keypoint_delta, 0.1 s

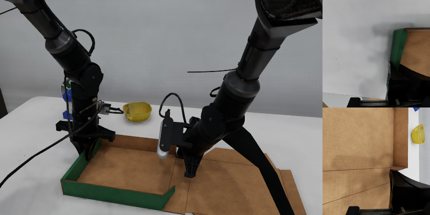R 51 408 543, -28 78 55, 14 -54 83, 0. L -190 405 542, -10 99 2, 97 10 -20, 9. Camera 435, 0 45 89, 100 0 0

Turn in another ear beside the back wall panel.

R500492503496496506497495505 L498505501492499505509501500
